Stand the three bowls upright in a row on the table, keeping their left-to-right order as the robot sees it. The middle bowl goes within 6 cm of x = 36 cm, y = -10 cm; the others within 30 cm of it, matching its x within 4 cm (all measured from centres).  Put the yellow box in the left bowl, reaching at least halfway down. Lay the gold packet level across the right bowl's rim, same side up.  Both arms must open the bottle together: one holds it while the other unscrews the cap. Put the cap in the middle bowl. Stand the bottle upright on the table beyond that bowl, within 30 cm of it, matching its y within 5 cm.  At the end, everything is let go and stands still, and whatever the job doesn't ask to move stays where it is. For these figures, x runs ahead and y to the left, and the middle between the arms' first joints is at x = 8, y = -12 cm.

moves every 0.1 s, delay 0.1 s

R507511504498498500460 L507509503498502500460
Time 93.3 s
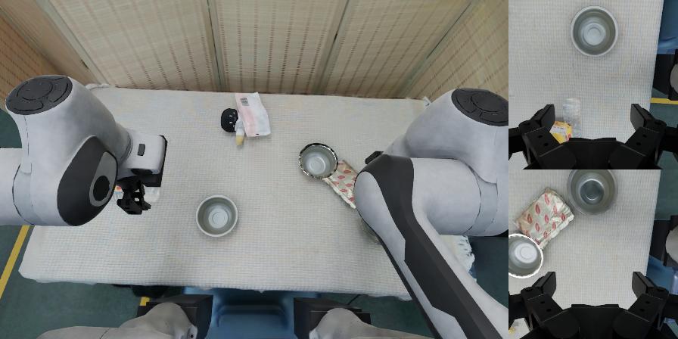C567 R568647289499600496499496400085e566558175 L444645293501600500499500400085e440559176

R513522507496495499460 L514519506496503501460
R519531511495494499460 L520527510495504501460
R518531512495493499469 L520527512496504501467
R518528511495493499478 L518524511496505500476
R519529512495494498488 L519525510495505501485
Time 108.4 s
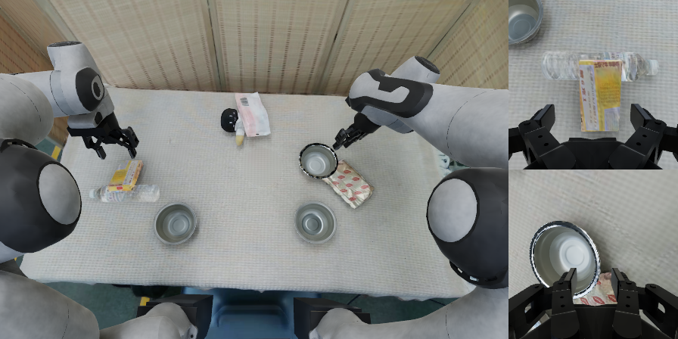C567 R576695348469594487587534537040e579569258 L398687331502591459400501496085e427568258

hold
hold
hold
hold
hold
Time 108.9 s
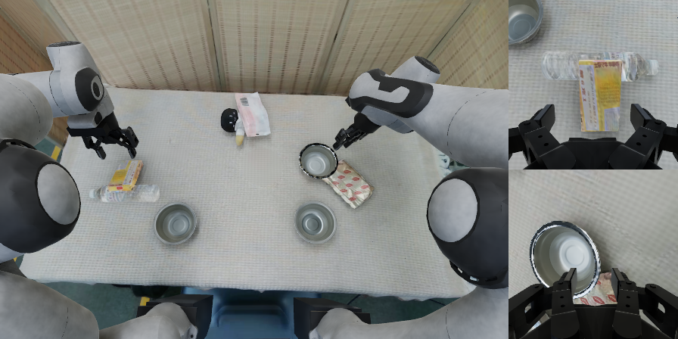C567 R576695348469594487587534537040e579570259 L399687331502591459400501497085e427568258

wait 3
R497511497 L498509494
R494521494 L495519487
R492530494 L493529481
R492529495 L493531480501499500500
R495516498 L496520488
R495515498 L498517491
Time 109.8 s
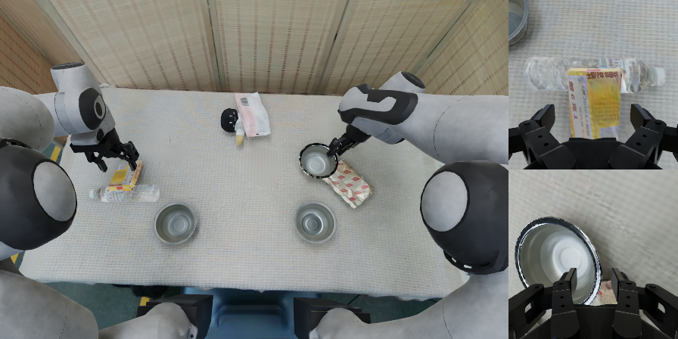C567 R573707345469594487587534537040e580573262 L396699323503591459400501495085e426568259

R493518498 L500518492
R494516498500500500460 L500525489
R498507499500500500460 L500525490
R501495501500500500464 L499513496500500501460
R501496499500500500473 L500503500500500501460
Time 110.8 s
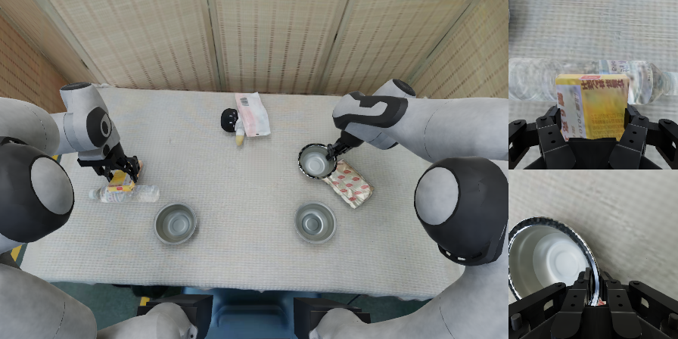C567 R571711345469594487587534537007e580575264 L396707319502591459400500495062e424569260

L500501500500500500460
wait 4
L500491500
L500481500
L500467500
L500460499
L500473499
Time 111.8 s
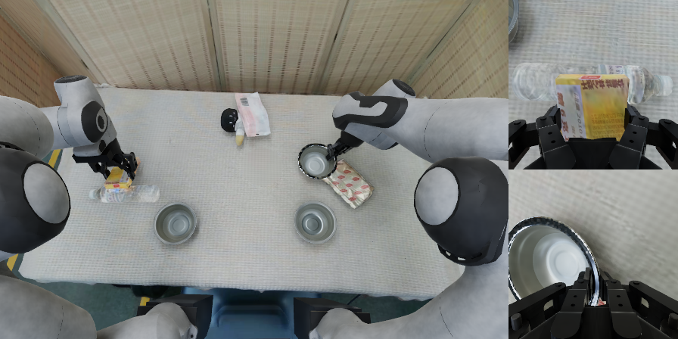C567 R571711345469594487587534537007e580575264 L396697319502591460400500496062e425567256

L500480499
L500482500
R501492498 L500483500
R501483496 L500489499
R500474495 L501500499
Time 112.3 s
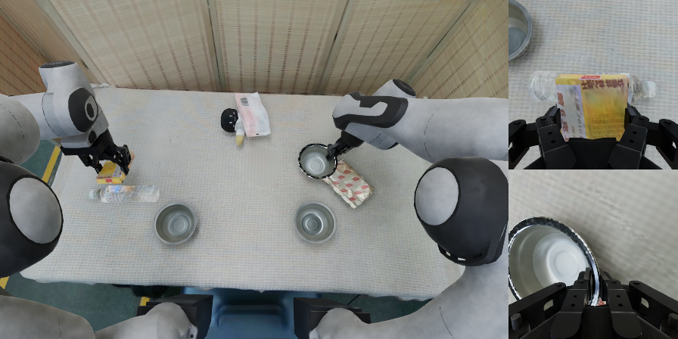C567 R571710345469594487587533537007e579573263 L396690319502591459400500495062e427563252

R498472495 L500500500
R498479496 L500497501
R499485496 L500496500
R499489497 L500497499
R498488498
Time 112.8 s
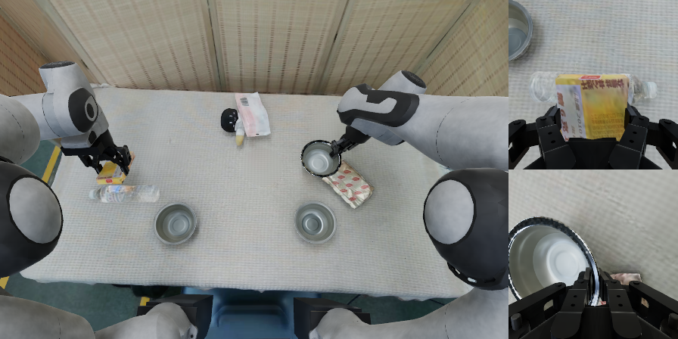C567 R572701343469594487587533537007e578569258 L396690319502591459400500495062e427563252

R498489498
R498489498
R499489498
R498489498
R498489498 Le495500498
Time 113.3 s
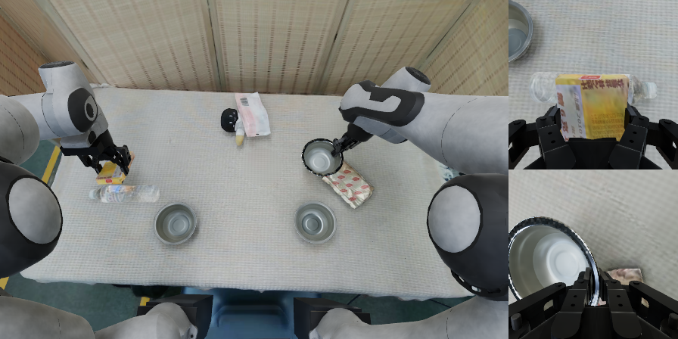C567 R572697342469594487587533537007e577567256 L396690319502591459400500495062e426563252

R498492498 Le495500498
R498495498
R498497499
R498496500 L502500501
R498496500
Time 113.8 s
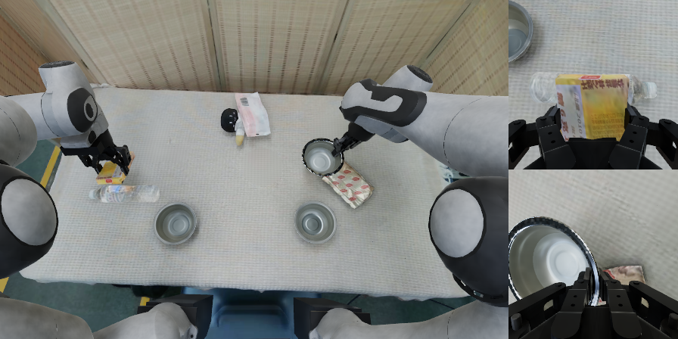C567 R571696342469594487587533537007e577567255 L396690319502591459400500496062e426563251

R498496500
R499497500
hold
hold
hold
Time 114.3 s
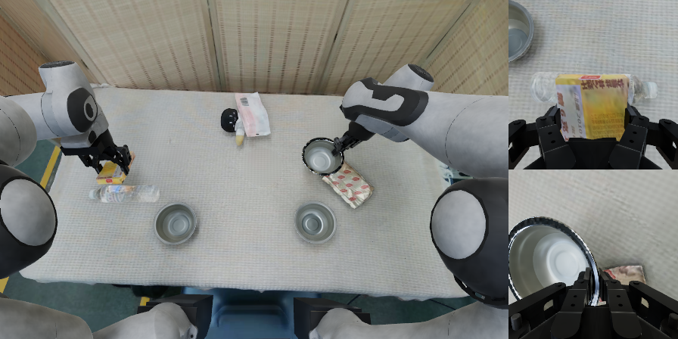C567 R571695342469594487587534537007e577566254 L396690319502591459400500495062e426563250

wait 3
L509501491
L518501482
R493500493 L526500475
R486500487500501500493 L526499475
R482500484 L524500476
R479500482501502499493 L525501476
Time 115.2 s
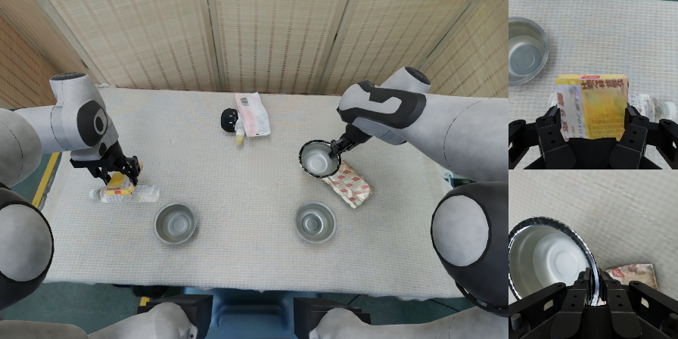C567 R567695339468594486587535536007e576565252 L405690309502591459400500496062e430559244

R476500478 L526501477
R472500474501502499493 L526500476
R483500485 L515500486
R485501486 L515500485
R482501483500502500493 L519501482
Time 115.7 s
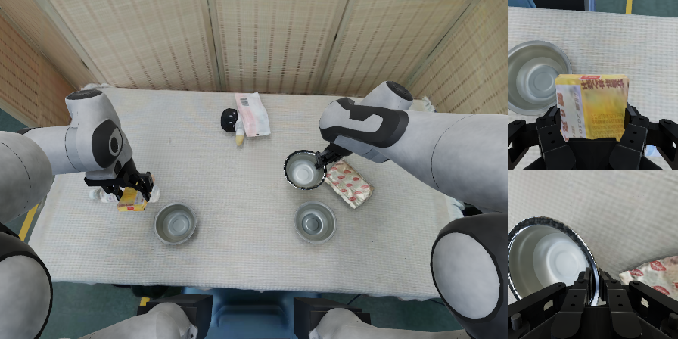C567 R556695329469594488588533534007e571560245 L416690298502591459400500496062e435555234

R472501474 L528501474
R480499483 L518500484
R484500485501502500493 L516500486
R482501483 L518501482
R473501474 L527501474
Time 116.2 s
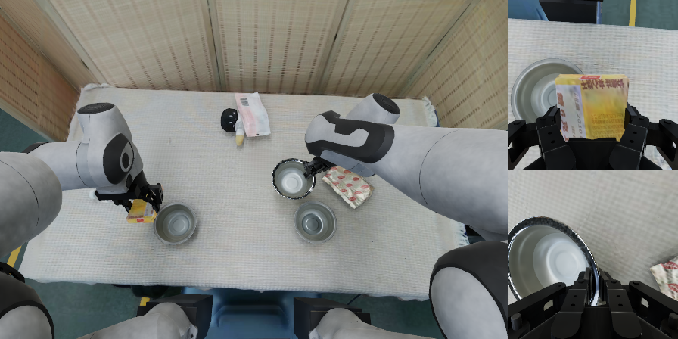C567 R544695319468594488588534532007e567557239 L426690287502591458400500496062e440552226

R480499483 L518499484
R484499486501502500493 L516500486
R482501483500503500493 L519501483
R473501474 L527501474
R481500483 L518499484
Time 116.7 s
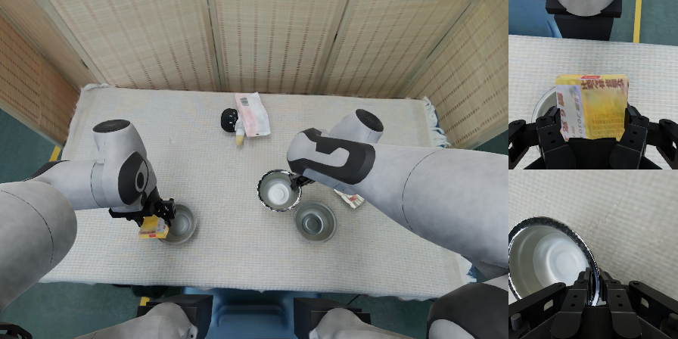C567 R534695310468594489589534530007e563555234 L436690278502591458400500496062e443551218

R484499486501502500493 L511508490
R482501483 L510517491
R472501474500501500493 L515522486
R481499483 L511513492
R485499486501502499493 L504510499
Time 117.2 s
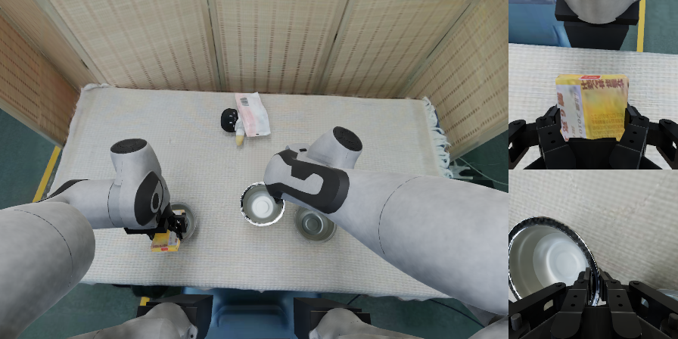C567 R521695300468594489590534529007e559553226 L443696271501591459400500496062e445551216

R482501484 L500514502
R473501475501502499493 L500519501
R477506479 L500519501
R485512486 L499517501
R493520494 L500510500501500500523
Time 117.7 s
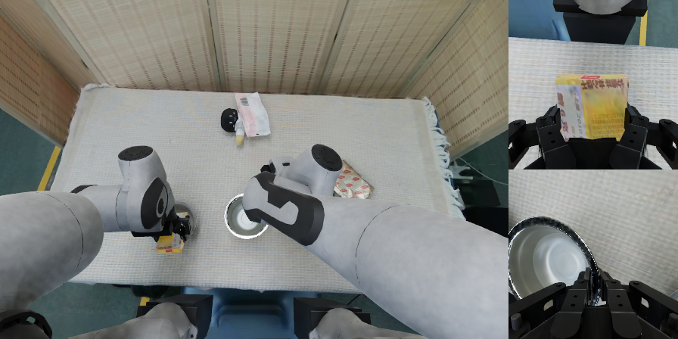C567 R511697291468594490591533526007e556553224 L443703271502591459400500496062e444552223

R496521498 L500504500501500500523
R500521501 L500499500500500500523
R500521501 L500500500500500500517
R499522501 L500500500500500500509
R499522501
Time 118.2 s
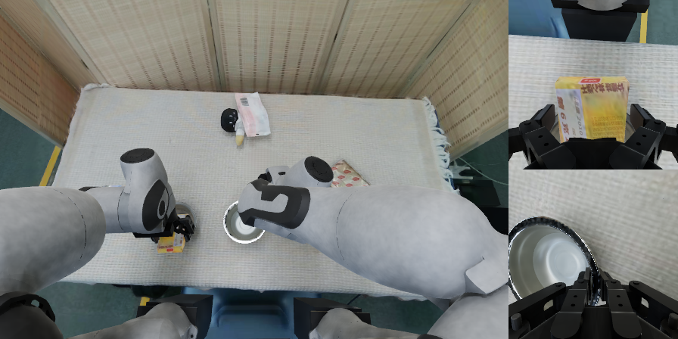C567 R510708290468594490591533526007e555556234 L443704271502591459400500496085e443552225

R499512501501500500525
R499503501500500500525
R500498501500500500523
R501500499500500500514
R501501500500500500505
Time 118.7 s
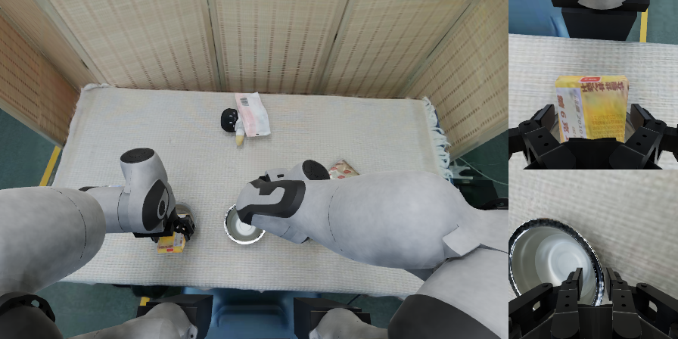C567 R509711290468594490590534526029e555558240 L443704271502591459400500496085e443552225

hold
hold
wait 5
R505487501 L500488506
R510473503 L499475511
R519461503500502501491 L497462518
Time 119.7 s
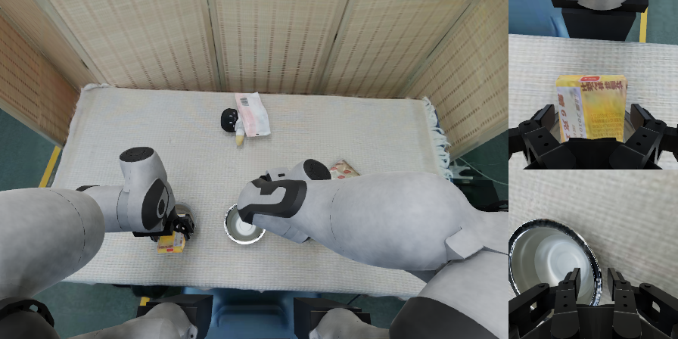C567 R511708291467594491590534526032e556557237 L442702273502591460400500496085e443552223

R524461502500503501491 L496460519
R531479501500508505494 L490475517499494501492
R534493501500512508500 L484489515498487502492
R527502499501510507500 L484500509498489502495
R525501500501509507500 L483500511498490503500
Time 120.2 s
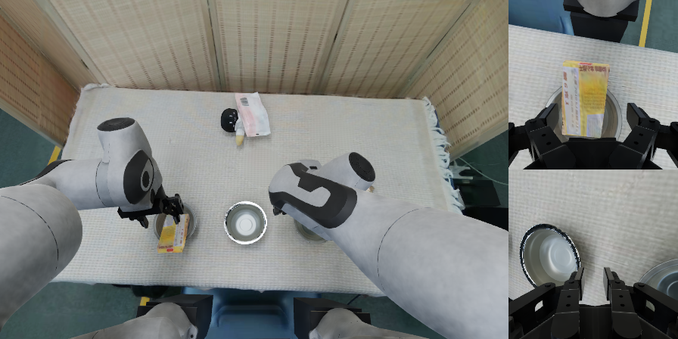C567 R525697293460592496590540514023e559552220 L438689281504591459401498484077e444551217

R525497502501511508500 L482499513498487504500
R529500500501510507500 L481500512498489503500
R529501500501510507500 L480502512498489502500
R527499501501512508500 L481500513498487504500
R527499501501510508500 L482499512498489503500
